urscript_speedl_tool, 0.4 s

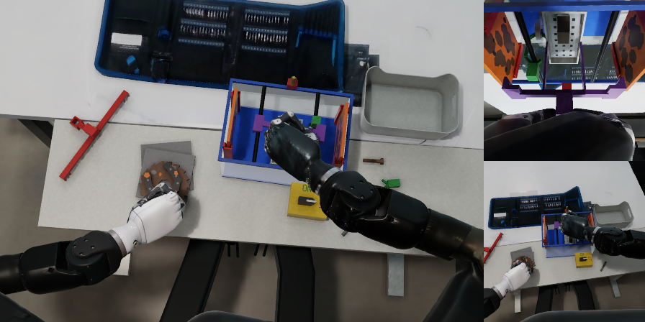R 87 1034 339, 11 73 67, -99 1 16, 17, tips -33 90 167, -36 132 177, -33 94 115, -52 95 112, -70 99 108. L -161 1174 237, -7 71 70, 99 0 10, 31, tips 3 90 164, 5 144 177, 14 99 111, 32 102 111, 50 107 111. Camera 1279, 0 97 25, 100 0 0

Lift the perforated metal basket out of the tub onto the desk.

speedl(in_tool([0.031, 0.017, -0.116, -0.07, 0.00, -0.09]), a=5) # right
rq_move(255) # right
set_thumb([0.000, 0.000, 0.000]) # right
set_index([0.000, 0.000, 0.000]) # right
set_middle([0.000, 0.000, 0.000]) # right
set_ring([0.000, 0.000, 0.000]) # right
set_little([0.000, 0.000, 0.000]) # right
speedl(in_tool([0.000, 0.000, 0.000, 0.00, 0.00, 0.00]), a=5) # left
rq_move(144) # left
set_thumb([0.000, 0.000, 0.000]) # left
set_index([0.000, 0.000, 0.000]) # left
set_middle([0.000, 0.000, 0.000]) # left
set_ring([0.000, 0.000, 0.000]) # left
set_little([0.000, 0.000, 0.000]) # left
